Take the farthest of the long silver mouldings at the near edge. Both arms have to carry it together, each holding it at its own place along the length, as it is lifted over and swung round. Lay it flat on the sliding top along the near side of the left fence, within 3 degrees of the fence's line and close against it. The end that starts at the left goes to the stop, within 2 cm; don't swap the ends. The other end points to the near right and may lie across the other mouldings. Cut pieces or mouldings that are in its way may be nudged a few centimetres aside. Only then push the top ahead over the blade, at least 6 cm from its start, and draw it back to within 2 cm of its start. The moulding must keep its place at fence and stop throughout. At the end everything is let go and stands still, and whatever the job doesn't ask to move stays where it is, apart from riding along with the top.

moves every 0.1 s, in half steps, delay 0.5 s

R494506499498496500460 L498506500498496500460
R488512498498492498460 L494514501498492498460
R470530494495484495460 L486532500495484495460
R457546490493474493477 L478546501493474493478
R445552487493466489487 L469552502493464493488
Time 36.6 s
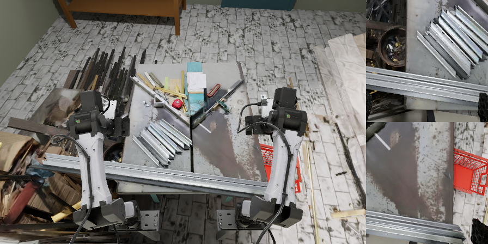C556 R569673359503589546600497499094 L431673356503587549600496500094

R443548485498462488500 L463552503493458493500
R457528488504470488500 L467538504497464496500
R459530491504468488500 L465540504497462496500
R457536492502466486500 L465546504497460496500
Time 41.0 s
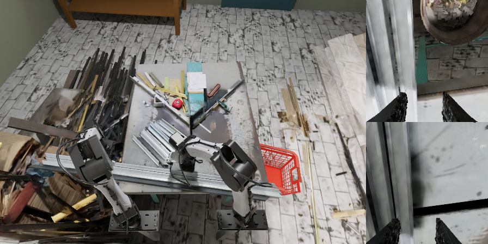C556 R498751349499600506517494598033 L401750362498600506515494599033

R512514483495496493500 L501516476490496497500
R514514484493496493500 L503514476488496496500
R514512484493496491500 L503514474488496496500
R514512484493496491500 L503512476490498497500
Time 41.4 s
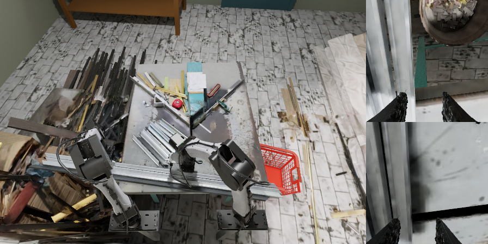C556 R497753349498600506516494599033 L401752362498600507515494599033

R512510483495496493500 L503508478490498499500
R512506485495498493500 L502502484492500499500
R511504489497498494500 L504502488
R509500493 L503500492
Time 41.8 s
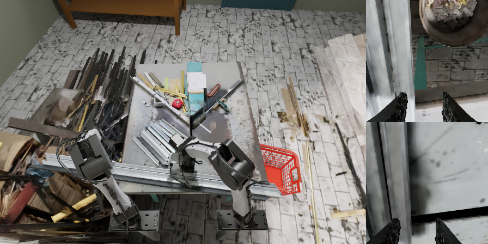C556 R497754349498600506516494599033 L401753362499600506514494599033

R507500495
R504500497
hold
hold
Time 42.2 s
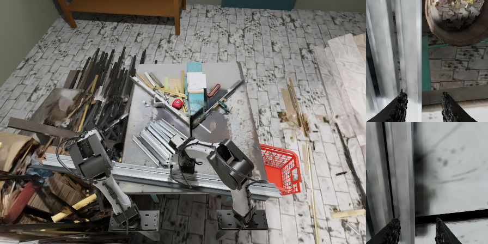C556 R498755348500600505514495599033 L401754360499600503513497599033

hold
hold
hold
hold
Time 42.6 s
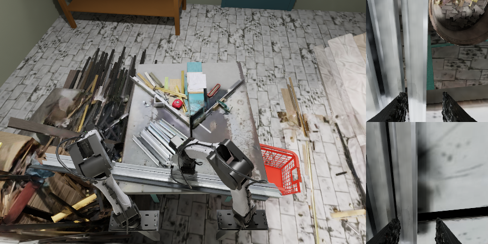C556 R499755347502600504514496599033 L401754359500600502513499599033

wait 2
R498508500 L499510504
R498516498 L499520506
R498522498 L499526506
R498524502 L499526508
R492516501503502504500 L496518503506500503500
R488510498505502507500 L497512496506500503500
R487504492505502507500 L495508489
R486504486503502506500 L494504483
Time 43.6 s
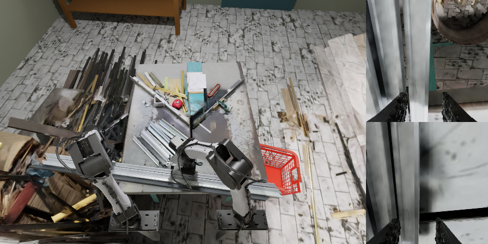C556 R500757346504600502513497599033 L402756358501600500513500599033

R488502486503502506500 L494498481
R488502486501504508500 L496494481
R490500487499504508500 L498488482
R489500489499504508500 L498486484
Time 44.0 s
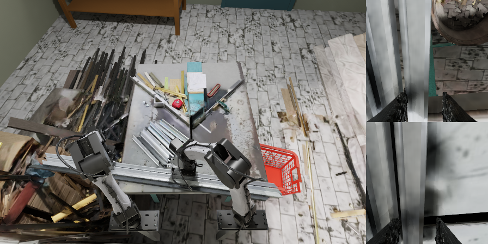C556 R500758345505600503512497599033 L402759359500600501513499599033

R489498489499504508500 L498486484
R489498489499504508500 L498484484
R489504491499504508500 L500490486
R489510491497504508500 L500496488
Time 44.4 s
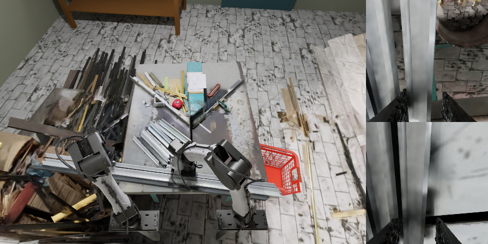C556 R500758345505600505512495599033 L401760358500600502513498599033

R489512493497504508500 L499498492
R489516495497504508500 L499504492
R491520495497504508500 L499508494
R491520495497504508500 L501508494
R491520495497504508500 L501506494
R491520493497504508500 L499506494
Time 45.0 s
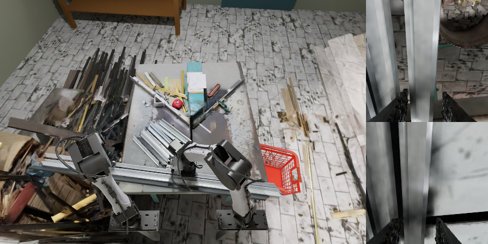C556 R500758345505600505512494599033 L401760358500600502513498599033

R491520493497504508500 L499504494
R491520493497504508500 L501504494
R491520493497504508500 L501504494
R493520493497504508500 L501504494
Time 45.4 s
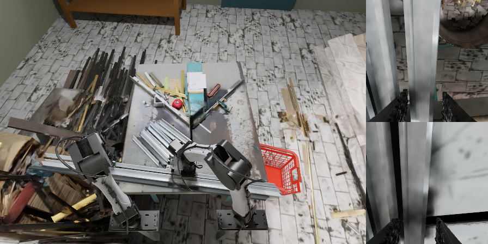C556 R500758345505600505512494599033 L401760358500600502513498599033

R493520493497504508500 L501502494
R491520493497504508500 L501502492
R493520493497504508500 L501500492
R493518493497504508500 L501500494
R491520493497504508500 L501500492
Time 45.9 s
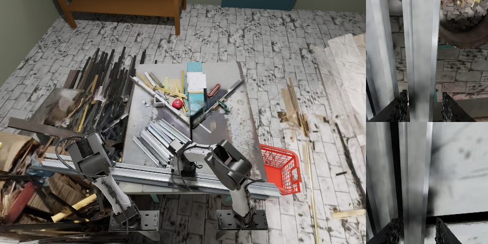C556 R500758345505600505512494599033 L401760358499600503513497599033

R491520493497504508500 L501500492
R492500497497504508500 L501500494
R494482501497504508500 L501500494
R493482511497504508500 L501500494
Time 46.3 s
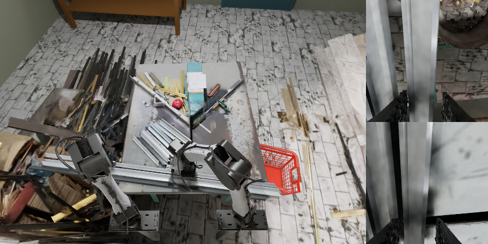C556 R500758345505600505512494599033 L401760358499600503513497599032

R492484519497504508500 L501500494
R490490519499504508500
R486496518499504510500 L503498504
R486506512499502508500 L503498506
R485510510499502508500 L503498506
R481506506501502510500 L503498506
R480502501502502512500 L501498506
R478498495502502512500 L501498506
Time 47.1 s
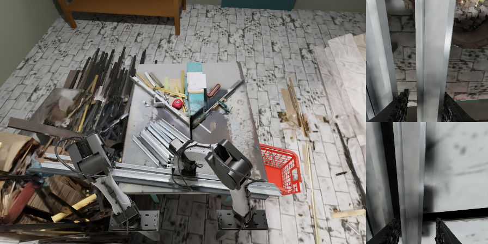C556 R501758345506600504513495599033 L401761356500600502513498599032

R481498490501504510500 L501498506
R479492491503504510500 L499498506
R479488493500504512500 L499498506
R483488494501504510500 L497498506
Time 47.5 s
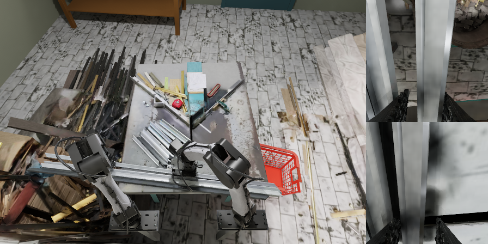C556 R501760345507600503512496599033 L401761356500600502513499599032

R482484496501504510500 L497498508
R484484496501504510500 L497498508
R484484496501504510500 L497498508
R484488498501504510500 L497498508
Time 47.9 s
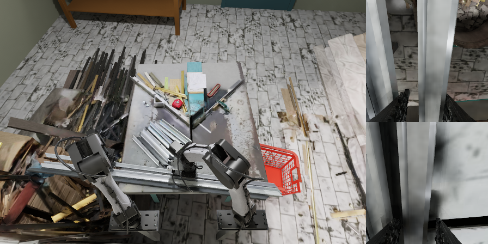C556 R501760344507600504512495599033 L401761356500600501513499599032

R484494500501504510500 L497498508
R486496500501504510500 L497498508
R486498502501504510500 L497498508
R486500502501504510500 L497498508
R486500502499504510500 L497498508
R486498502499504510500 L497498506
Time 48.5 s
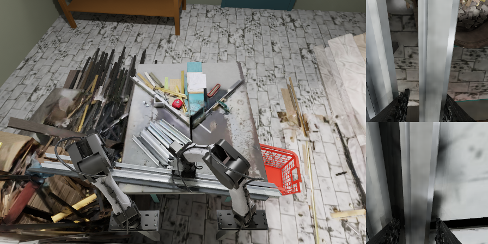C556 R501760344507600504512495599033 L401761356500600501513499599032

R486498502499504510500 L497498506
R488498502499504508500 L497498506
R488498502499504508500 L497498506
R490498501499504508500 L499500506
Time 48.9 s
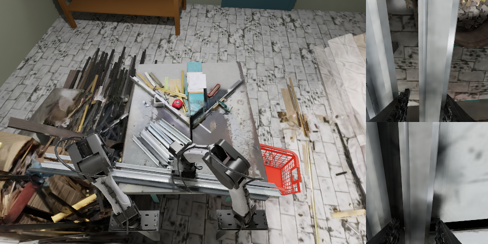C556 R501761344506600504512495599033 L401761356500600501513499599032

R492498501499502506500 L499500504
R494498499 L499500504
L499500504
hold
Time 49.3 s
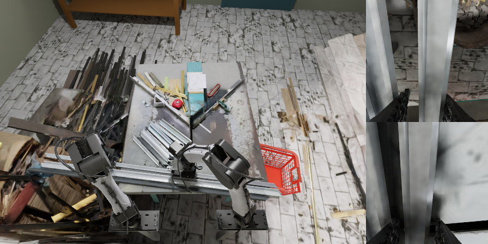C556 R500761344505600504513495599033 L401761356500600501513499599032

L499500504
hold
hold
hold
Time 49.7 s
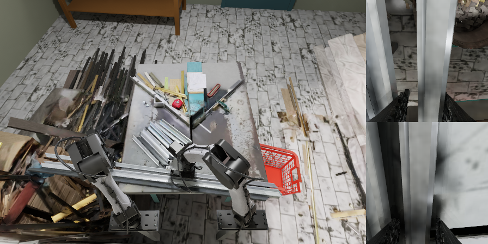C556 R499761344502600504513496599033 L401761356500600501513499599032

hold
hold
R502498500500500500467 L502500500500500500468
R502498500500500500467 L502500500500500500468
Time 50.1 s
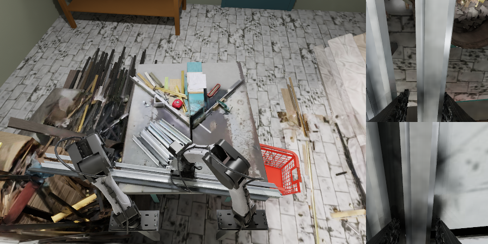C556 R499761344502600504513496599033 L401761356499600502513499599032

R502498502502500500482 L502500500500500500482
R502498502502500500482 L502500500500500500482
R502498502502500500482 L502500500500500500482
R500488502 L500490500
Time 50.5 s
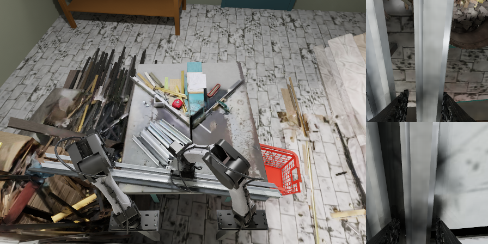C556 R499761344502600503513496599020 L400761356499600502513498599019

R499478504500500498490 L500482500500500498490
R503454504 L504458502
R505432507 L507434509
R520416515502504498490 L523414521502504498490
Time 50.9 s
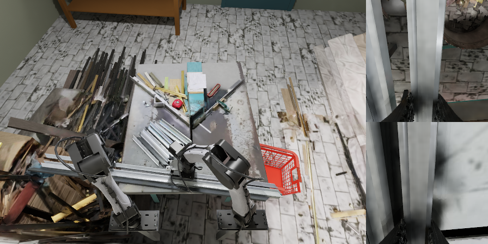C556 R499761343502600503514496599020 L401761357499600502513498599019

R538410521504506499490 L540408531
R557428524504506497490 L560428538502506498490
R568444523502506496490 L572450537502506498490
R572460519502506496490 L576464536500506498490
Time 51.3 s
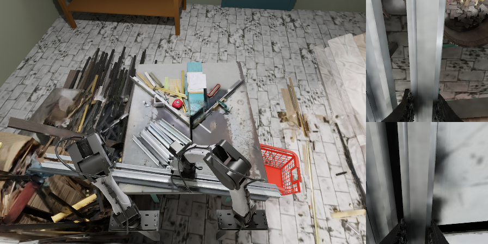C556 R500758343503600502515497599020 L401758357500600501514499599019

R571472513502508498490 L578472534502506498490
R569478511504508499490 L578474536504508499490
R569484513506508499490 L578478536504508499490
R551488513506506499490 L557482529504504501490
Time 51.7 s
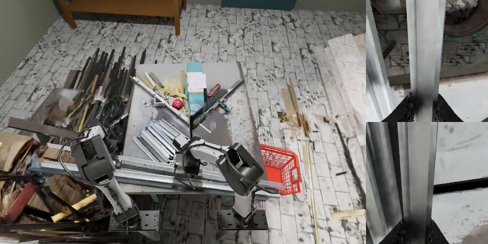C556 R507747346503600504519495598020 L409747364500600503518497598019

R553490513506506499490 L559486530504504499490
R557494509504506499490 L565490529504506499490
R569494509506508499490 L578494534504508499490
R555496509504506499490 L565496530504506499490
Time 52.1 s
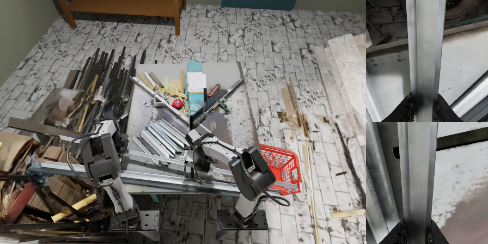C556 R519743346504600505524495597020 L423744370502600503523496597019

R556498505504508497490 L565500530502506498490
R558500503504508497490 L569506529502508498490
R571500499504510497490 L583506531502510498490
R558498501502508496490 L565506525502508498490
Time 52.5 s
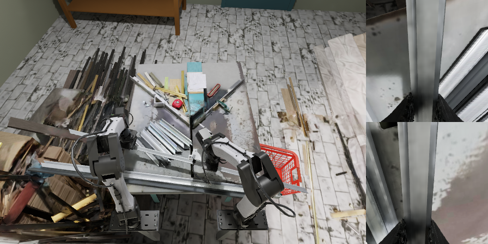C556 R529742347504600507528492596020 L433742374502600506527494596019

R556498501504508497490 L566506523502506498490
R561498498504508497490 L570508523502508496490
R574500491504510497490 L587508525502510496490
R555498497502508496490 L566508521502508498490
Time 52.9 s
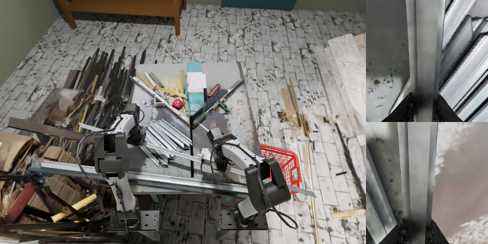C556 R538742346505600508533491594020 L445741378502600508532492594019

R553498495504506497490 L562508518502506498490
R558498491502508496490 L569508515502508498490
R573500483504510497490 L587508517502510496490
R575498479504510497490 L593508516502510496490
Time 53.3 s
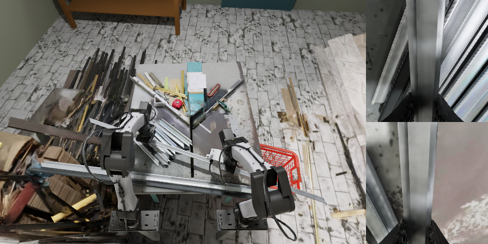C556 R549741345506599510537489592020 L456741381503600509536490593020

R574498477504510497490 L591508512502510496490
R572498477502510496490 L586510509502510496490
R570498475502510496490 L586510505501510496490
R570500471502510496490 L586510503500510498490
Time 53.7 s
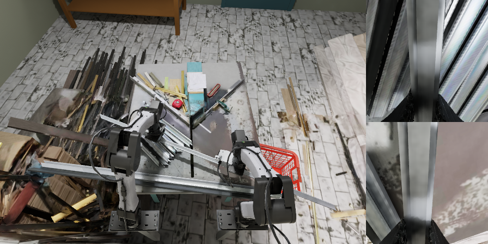C556 R558741343508599511541487590020 L468741383505599511541488591020

R567500468502510496490 L585510501500510498490
R565502464502510498490 L583510497500510498490
R564502460500510498490 L584512493500510498490
R557502463500508498490 L576512492498508500490
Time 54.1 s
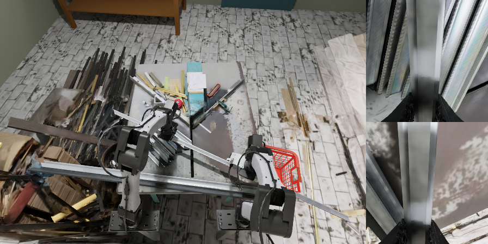C556 R570740338510599513547484587020 L482740384507599513546485587020

R556504459500510500490 L576510488498510500490
R558504455500510500490 L580510486498510500490
R552504456500508500490 L573512483498508500490
R551504452500510500490 L573514483498510500490
